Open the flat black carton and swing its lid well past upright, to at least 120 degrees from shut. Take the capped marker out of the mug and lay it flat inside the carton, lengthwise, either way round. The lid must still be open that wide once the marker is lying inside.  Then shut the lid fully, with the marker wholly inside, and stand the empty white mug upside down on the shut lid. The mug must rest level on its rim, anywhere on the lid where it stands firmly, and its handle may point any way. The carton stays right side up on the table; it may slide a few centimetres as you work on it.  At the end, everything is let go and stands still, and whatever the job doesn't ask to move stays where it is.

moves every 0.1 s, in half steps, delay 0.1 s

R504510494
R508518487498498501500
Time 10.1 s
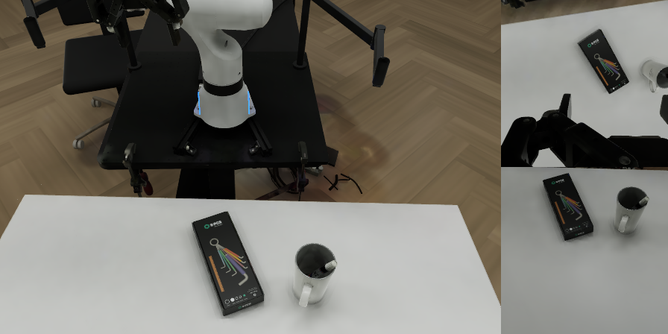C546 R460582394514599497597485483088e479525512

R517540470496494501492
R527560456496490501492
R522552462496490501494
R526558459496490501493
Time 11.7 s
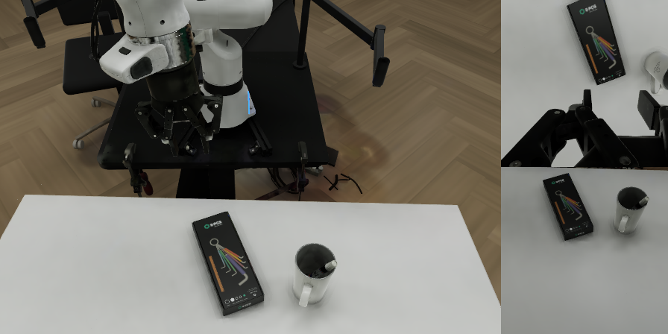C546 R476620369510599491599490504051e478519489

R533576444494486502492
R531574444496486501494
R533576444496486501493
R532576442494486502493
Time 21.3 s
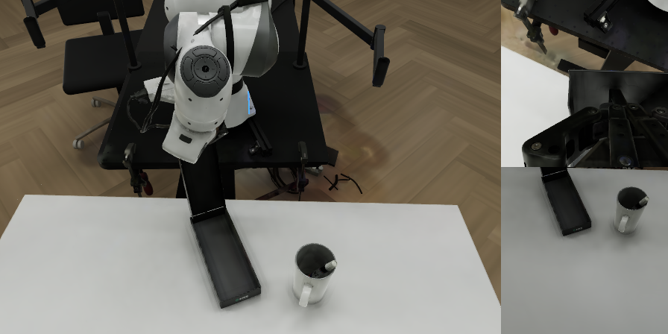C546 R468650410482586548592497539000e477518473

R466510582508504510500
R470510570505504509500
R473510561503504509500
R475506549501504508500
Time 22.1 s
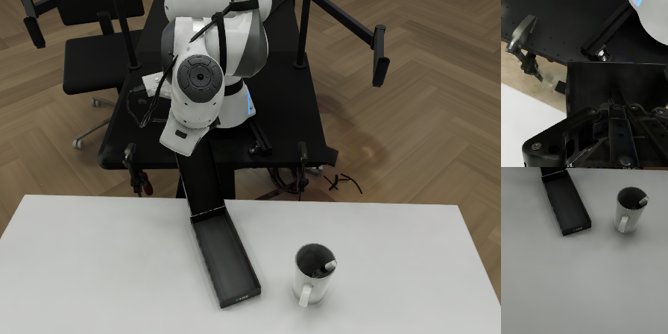C546 R464655423480582554592497539000e476518476

R480504528498504507500
R480506528498502507500
R482506528498502507500
R483504523496502508500
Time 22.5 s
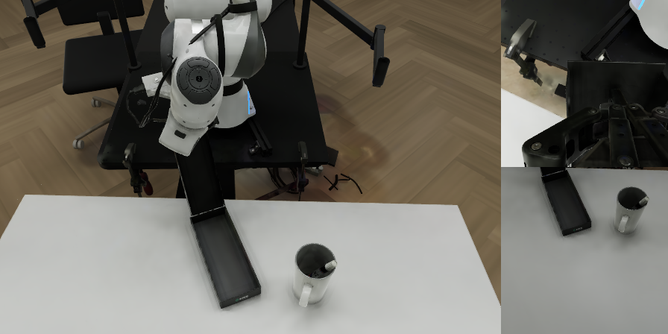C546 R463656425480581555592496539000e476518476

R486502520496504508500
R486500516496504508500
R486498516496504506500
R486498516496504506500
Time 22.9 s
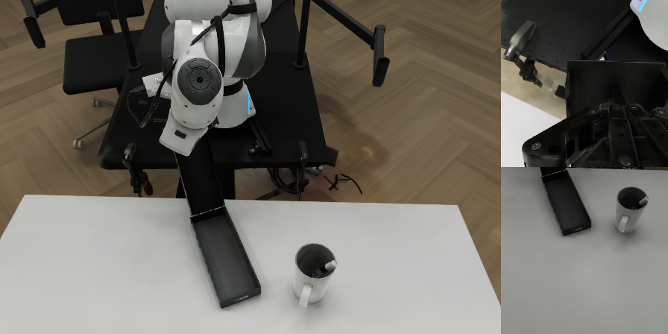C546 R463656426480581555592497539000e476518476

R488498515496504506500
R491496512498502505500
R495496508
R499496504
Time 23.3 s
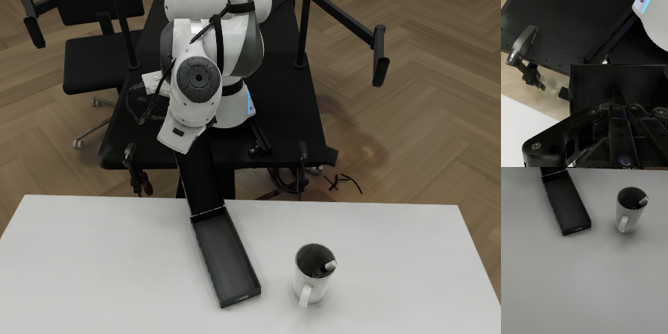C546 R461656427479581554593500538000e476518478

hold
hold
hold
hold
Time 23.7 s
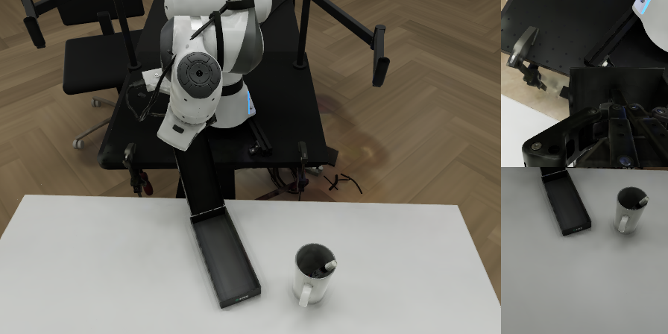C546 R461656428479582553593500537000e475518480

hold
R504496488499498498500
R509492478497496497500
R519480453491492493500
R529470428487488488500
R526472437489490487500
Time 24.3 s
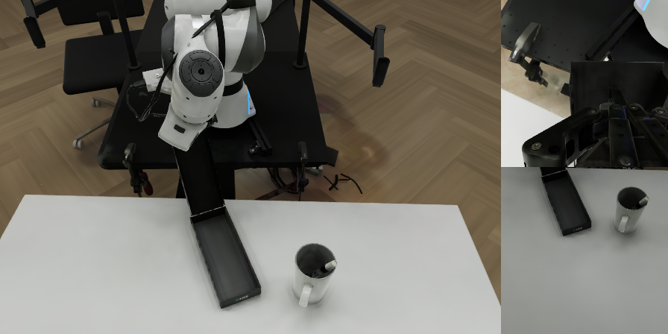C546 R463654422478584549591501540000e475518480

R539474433488488483500
R549476429487488481500
R554478425487486481500
R564482424484484480514
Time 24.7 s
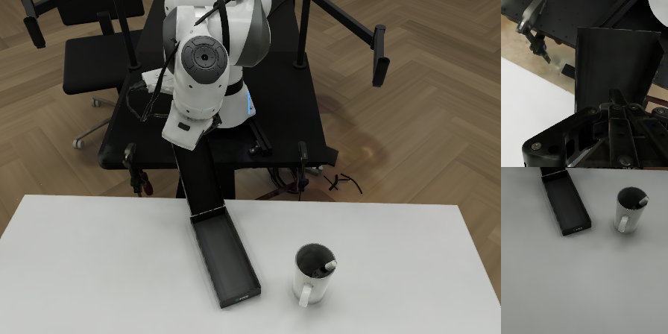C546 R467651414480588542590498545000e475518481

R572488423484484480505
R573492427484484480500
R578498427485484482500
R580502428487484481505
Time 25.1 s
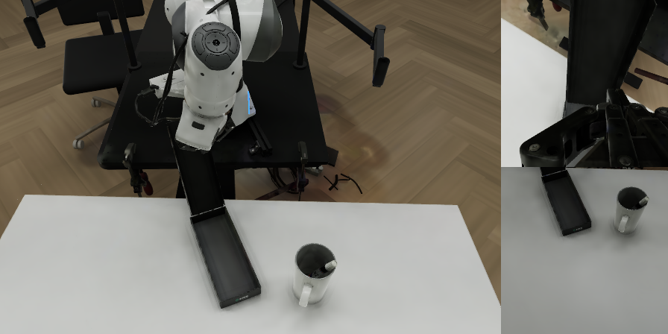C546 R476649404485593532586496551004e475518481

R580506428487484481505
R582510426487482481508
R581512424488482483500
R580514427488482483500
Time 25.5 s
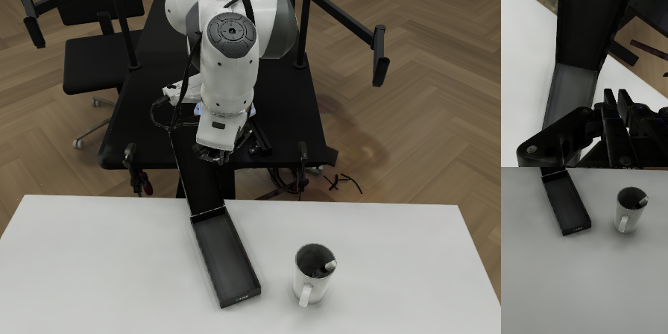C546 R487649395491597522582494558014e476518479

R581514424488482483500
R583514423488482483500
R581514424488484483500
R583516423488484483508
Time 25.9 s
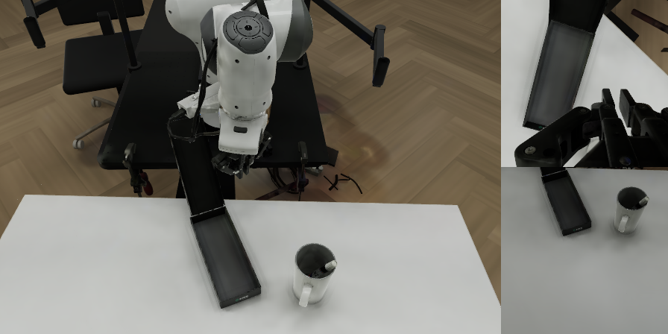C546 R498649385497599513577494564014e478518474

R583516423488482483508
R583518423488482485506
R583518423486482486504
R584518421486482486500
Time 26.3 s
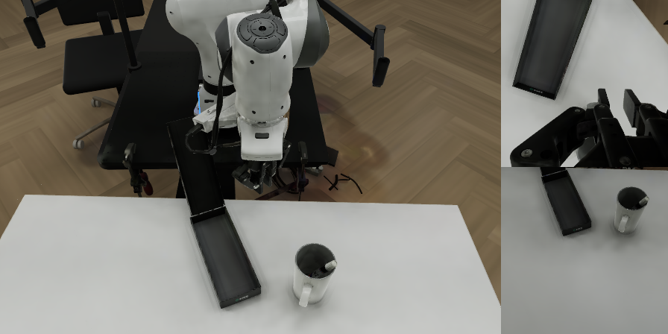C546 R509649376504600505571494570023e481519469

R583518423486482486500
R582520421486482486505
R584520421486482484505
R582522421486482484500
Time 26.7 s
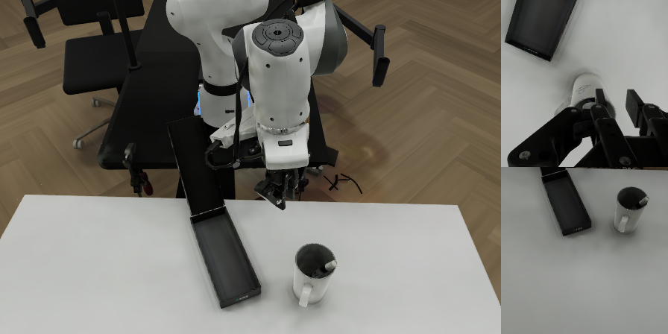C546 R521649366512599496566495575031e485520464

R584524421486482484500
R584526421484482486500
R579526425484484486500
R573536431487484488507
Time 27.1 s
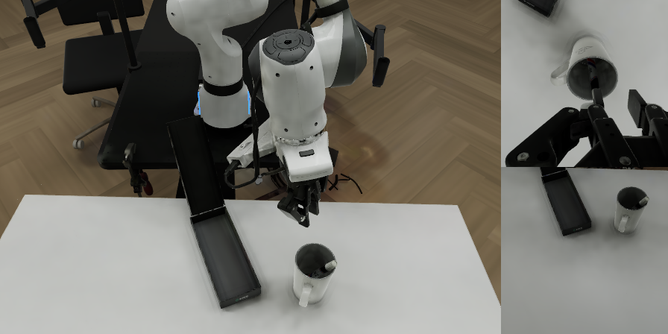C546 R531650357520597489560497580031e490522458

R563542439488486490507
R555546446490488491505
R540540458494490494500
R530542466496492495500
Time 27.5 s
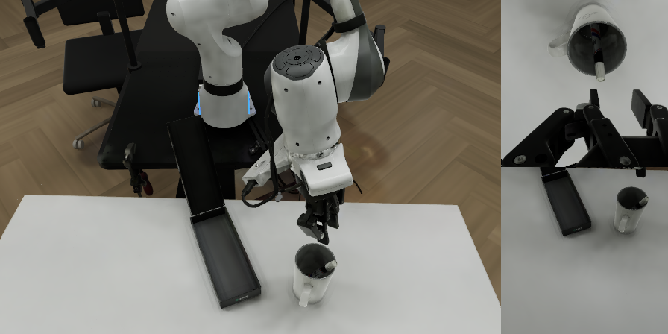C546 R539653351525596485555499583038e494524452

R521540471496494495500
R518540474496494495500
R515540477496494495500
R516538479497496497500
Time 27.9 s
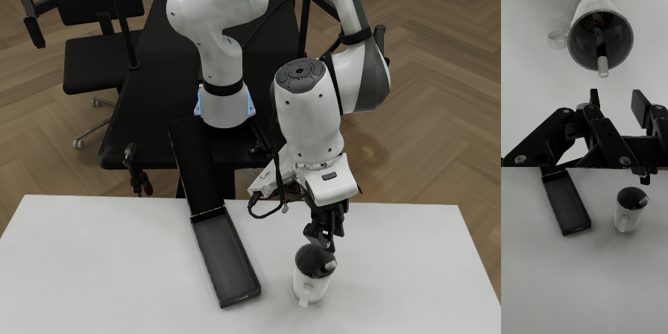C546 R541657349527595484554499584038e496526449

R514538480
R513538483497496497500
R511536483
R509530484
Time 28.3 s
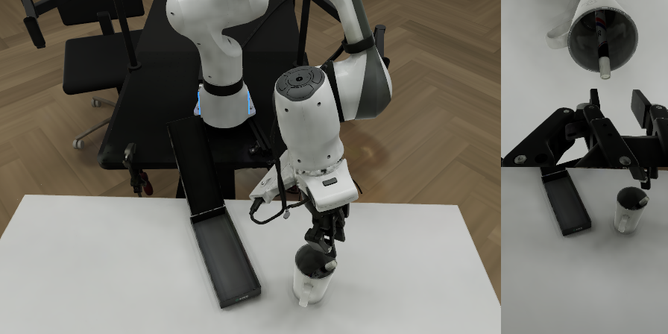C546 R542660349527595483553500585038e497527447

R507524485
R509520484
R510518486
R510518486
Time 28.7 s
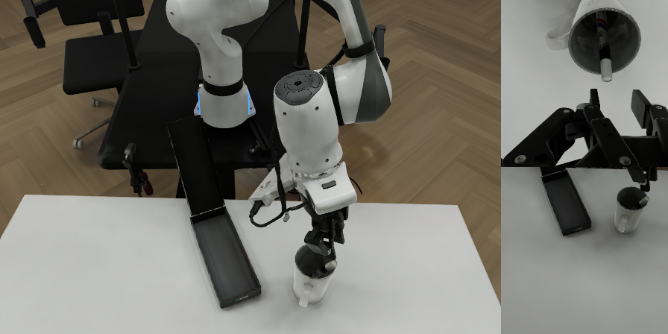C546 R542660348528594482553500585038e498528445

R507518489
R503514490
R502508495
hold
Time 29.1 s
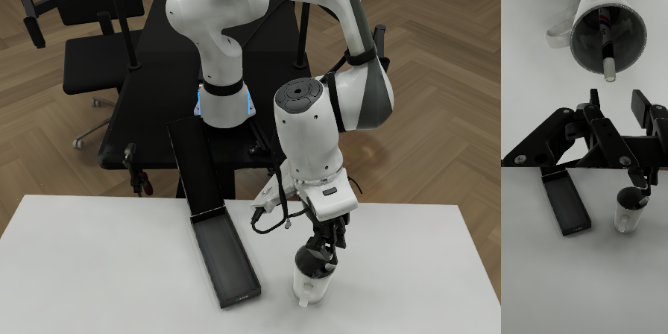C546 R542663347528594483552500585038e498529443

R502496499
R501494502
R499494503
R498496505
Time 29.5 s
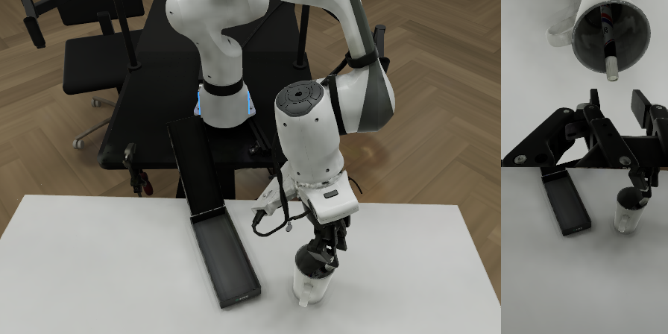C546 R543663346528594482552500585038e499529443

R498496505
R498496505
R498496505
R498496505
R498496505
R499502504
R499508504
R501522504
R503534503499498503500
R503534501
R501540497
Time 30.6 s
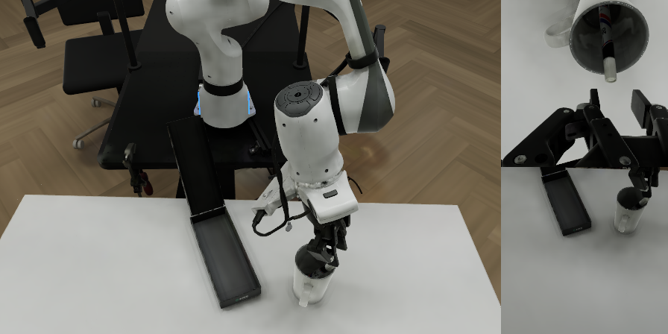C546 R543664347529594482552500585038e499530442

R502540495
R502538493
R501532491
R503530490
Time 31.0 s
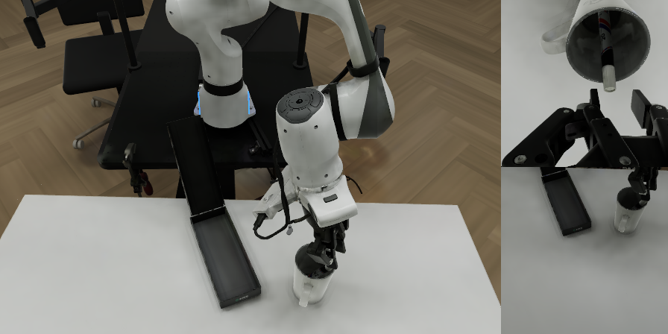C546 R543668348528594482552501586038e500531440

R504530488
R506528487
R506528487
R506526487
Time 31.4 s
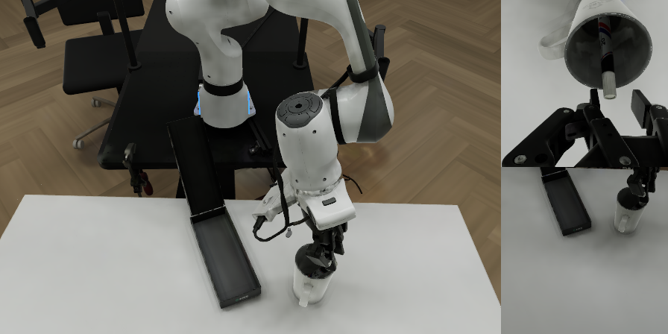C546 R543670348528594482552501586038e500532439

R505522485
R505518485
R505516485
R506514487
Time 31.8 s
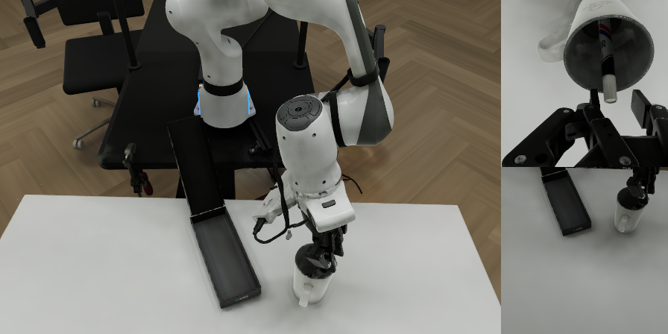C546 R543671348528594482552501586038e501533438

R506514487
R505514490
R504510492
R502506495
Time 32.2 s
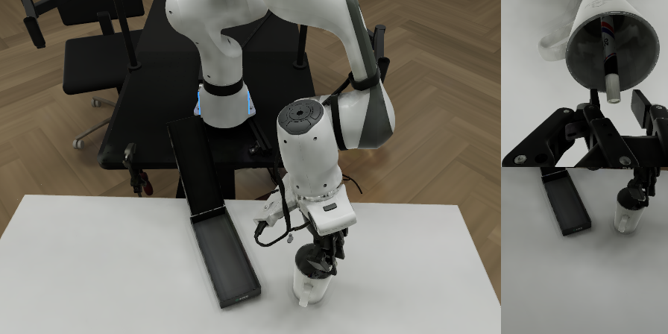C546 R544673346528594482552501586038e501534437

hold
hold
R500496500
R499496503
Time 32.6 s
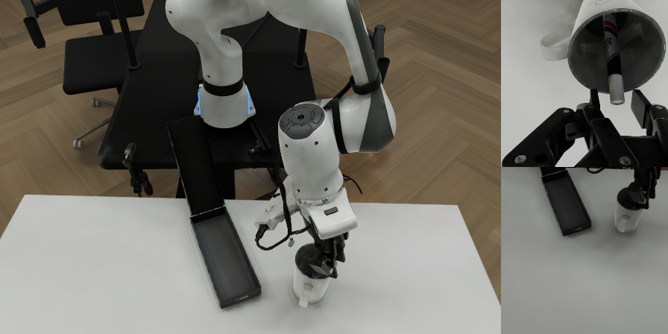C546 R544673346528594482552501586038e502534436

R499498503
R499498503
R499498503
R499498503
R499498503
R499498503
R499498503498500501461
R499498504498500501461
R499498504498500501465
R498498505500500500475
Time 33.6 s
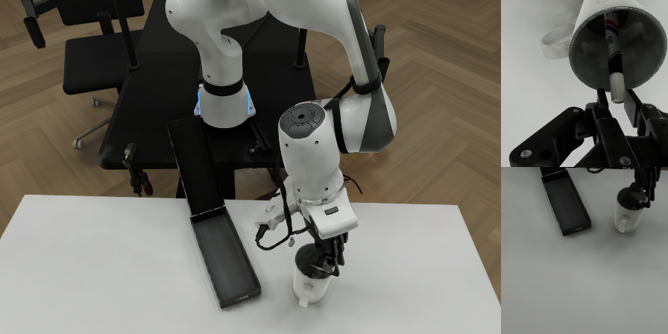C546 R544673345528594481552502586014e502534436

R498498505500500500485
R496498506500500500486
R496498506500500500486
R498498505
R497498503
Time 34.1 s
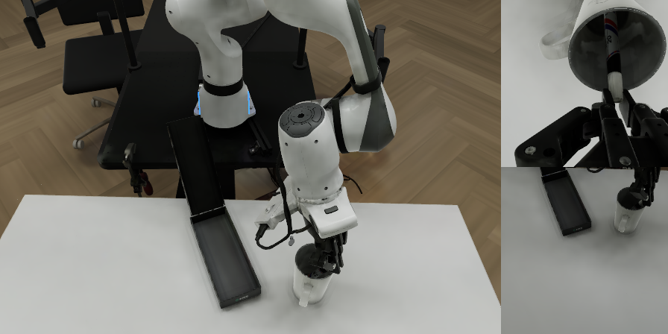C546 R544673346528594481552502586014e501534436

R501498502
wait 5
R499492498
R497486499
R496464501
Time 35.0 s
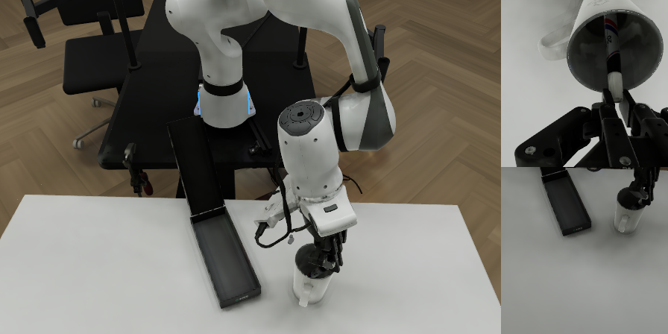C546 R544672346528594481551502586014e501533437

R493444505
R486412509
R484386514
R482370519505502502490
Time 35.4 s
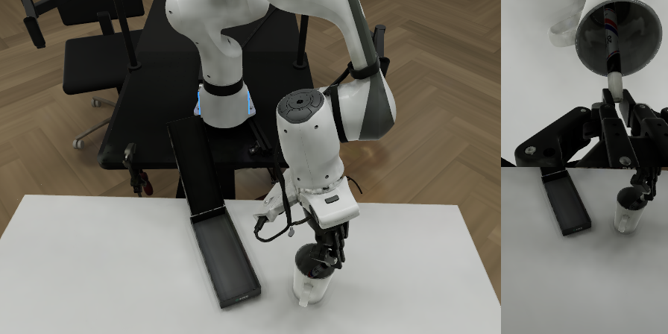C546 R543663344528594480551503586014e498530443

R479366525508504504490
R470392530513508508490
R462422531519512512490
R449472529526516520490
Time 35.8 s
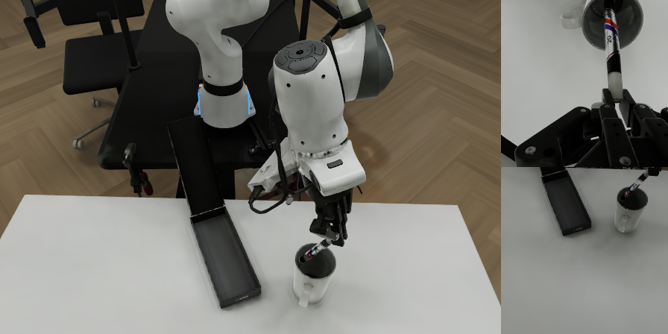C546 R540644346526595482552502585014e493524453

R440510524530522525490
R437536514536526529490
R436550506538526533490
R435556498538528535490
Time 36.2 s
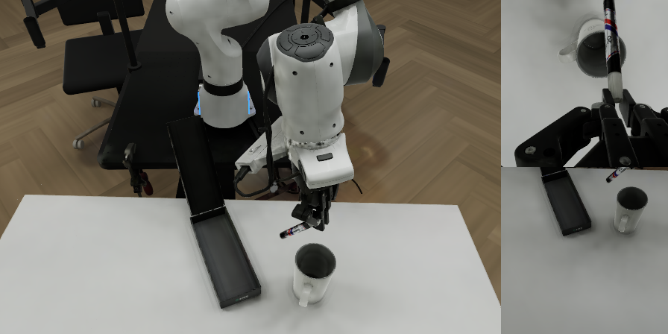C546 R530645353514599496560495580014e491523454

R433560492539528537490
R433562490539528537490
R432562488539528537490
R431560487538528540490
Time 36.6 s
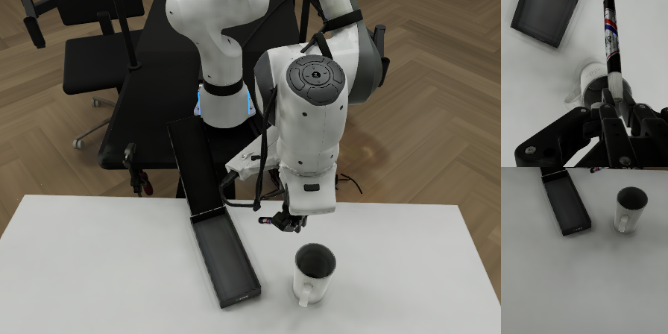C546 R521652356501599514571489570014e493527447

R429560487538528541490
R428558488538528541490
R427558486538528541490
R425566487536526542490
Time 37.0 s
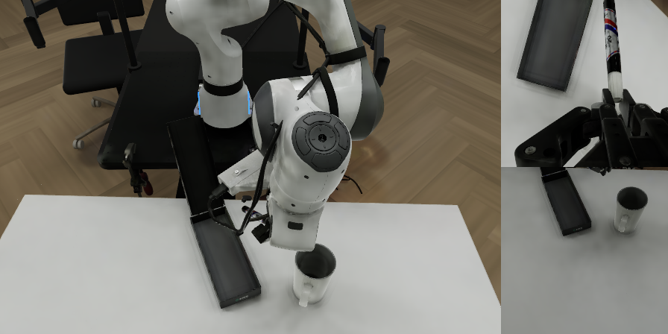C546 R511659358490594534580488558014e497533436

R422572485536526540490
R425582487531522538490
R429590485527518535490
R440582486522514532490
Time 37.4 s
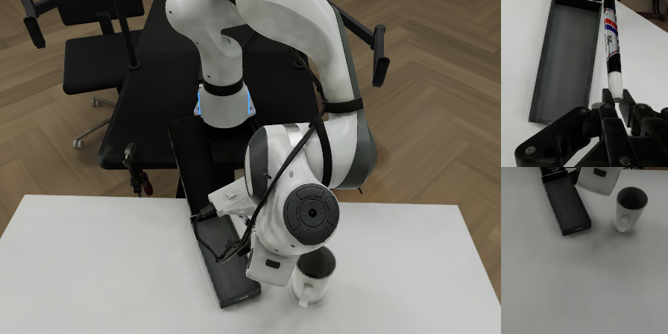C546 R502670360483585550587490547014e500543425

R444582486519512529490
R447582487518512527490
R447582487518510525490
R450588486515510524490
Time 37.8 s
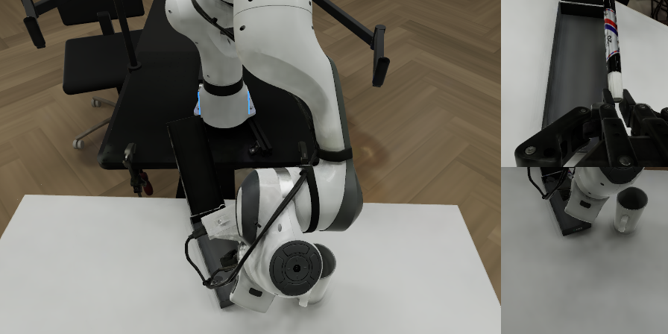C546 R496681361480579558590492542014e502554416

R457586486513508523490
R464580488510508522490
R474554488509506518490
R480546486506504517490
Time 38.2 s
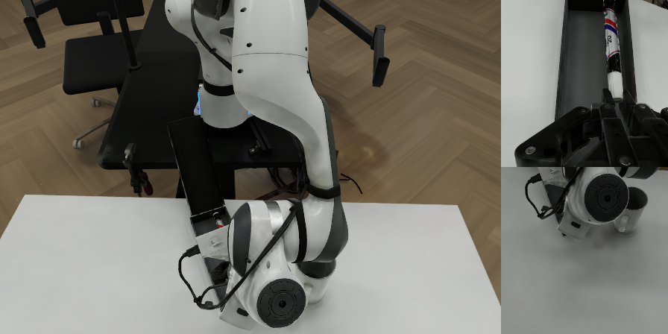C546 R491693361478575563592495539014e502563410

R486538486505502513490
R487536488503502514490
R488534490502504512490
R488530490502504512490
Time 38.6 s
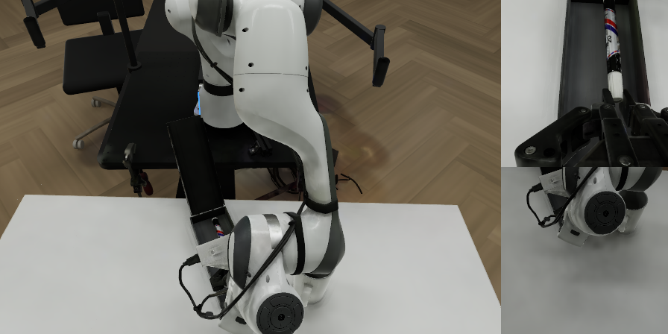C546 R491697361477574563592496539014e503568408

R490528489502504512490
R491530488502504510490
R494530489502504510490
R494530489502504510490
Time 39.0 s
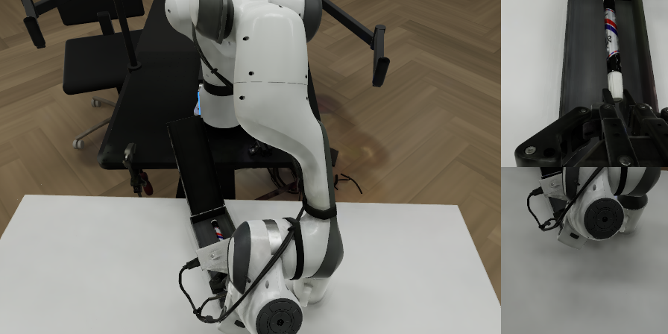C546 R490700360476573564592496539014e503570407

R495528491502504510490
R495524491502504510490
R495520491501504508490
R495516491501504508490
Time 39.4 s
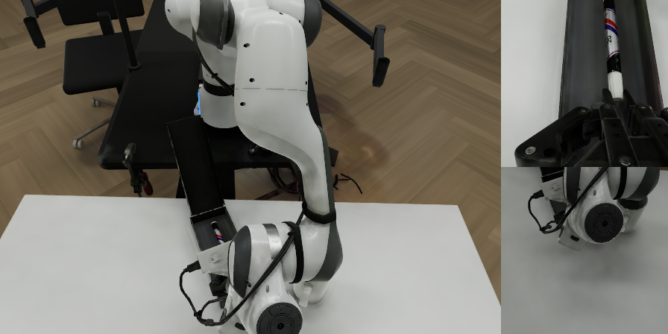C546 R490702361476573564592496539014e503572407

R497514491499504509490
R497514491499504509490
R497514491499504509490
R495512493501502508490
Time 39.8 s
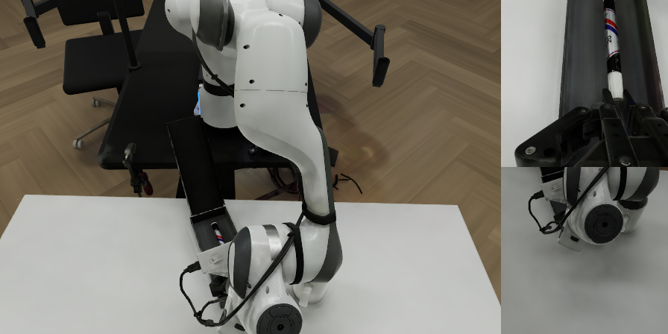C546 R490703360476573564593498538014e503573406

R494510496502500506490
R495504498
R495500498
R495498498
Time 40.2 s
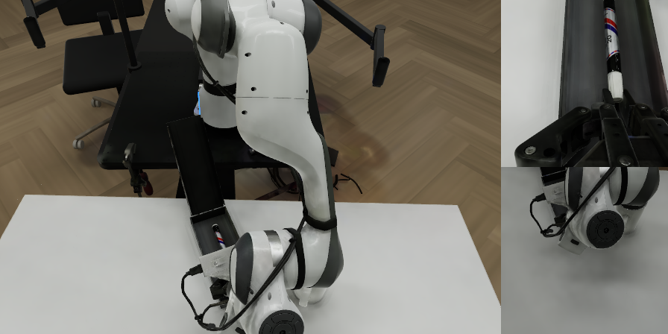C546 R490704359475572565593499537014e503575406

R496496499
R496496499
R496496501
R498496501
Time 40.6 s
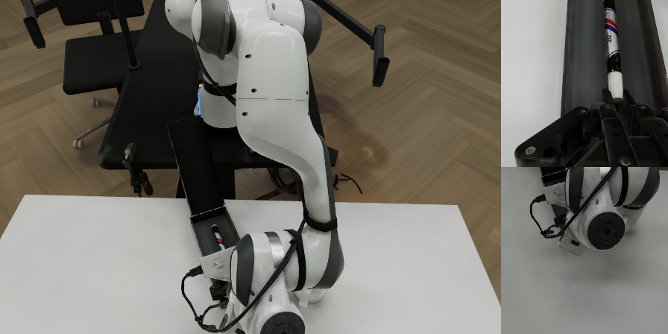C546 R489704359474572565593500538014e503576405

hold
hold
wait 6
R499498503500500500519
R499498503500500500519
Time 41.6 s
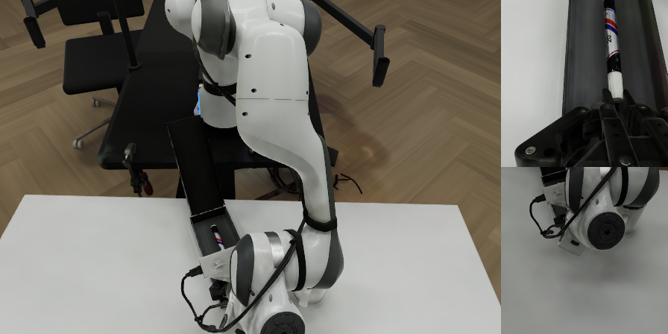C546 R489704359474572565593500538014e503576405

R499498503500500500519
R501498502500500500511
hold
hold
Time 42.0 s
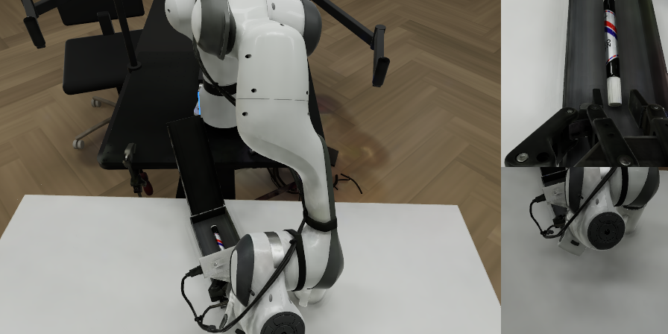C546 R489704359474572565593500538033e503575406

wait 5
R499486503
R499474503
R498446507
R497422510
R489400527497500499500
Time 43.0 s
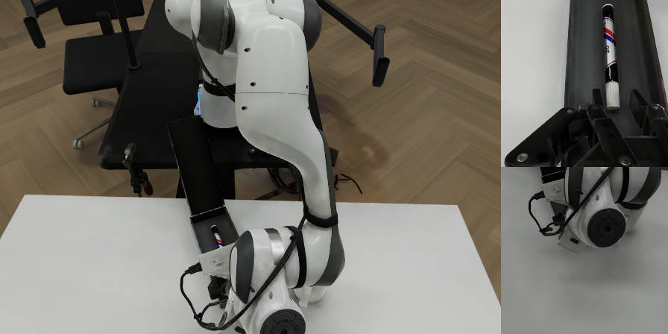C546 R489698359474571565593500538033e502571407

R482386545
R473386573495500498492
R468390594495500498492
R464398611492498496490
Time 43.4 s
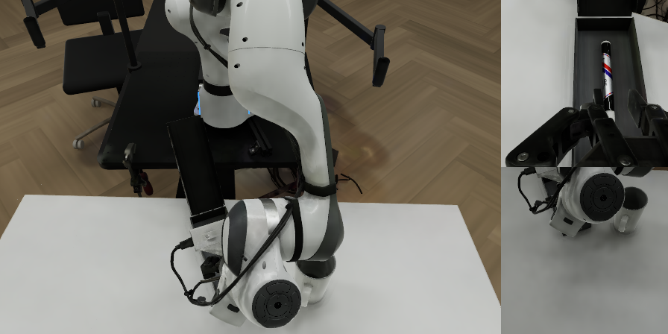C546 R485682366474571565593500536025e500556415

R461406616490498495500
R462410618487498494492
R461412616487498492495
R462412614485498493492
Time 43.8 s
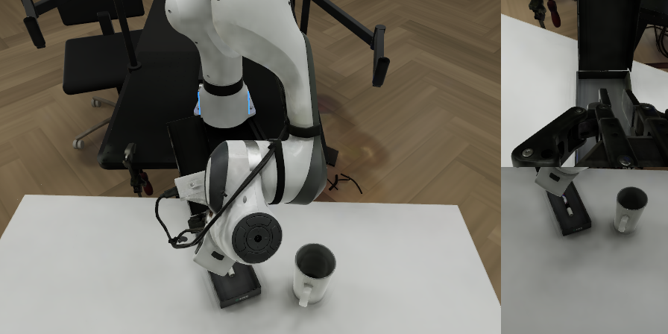C546 R479667382475572564593500537016e495539429

R464410611485498493500
R465410608485498493492
R467410608483498493495
R468412607483500495492
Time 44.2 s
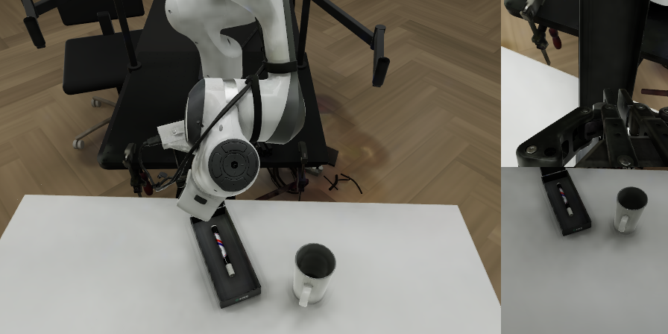C546 R471654399475575562592499538007e487525449

R467412608483502495495
R469426603485502495494
R470440594486502497500
R472456582488504496500
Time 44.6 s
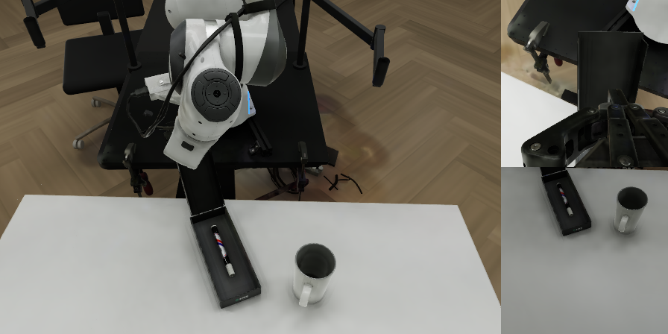C546 R466642415476577559592499539000e477519470

R472474580490504497500
R469486579490504497500
R468494577493504498500
R468508577493504498500
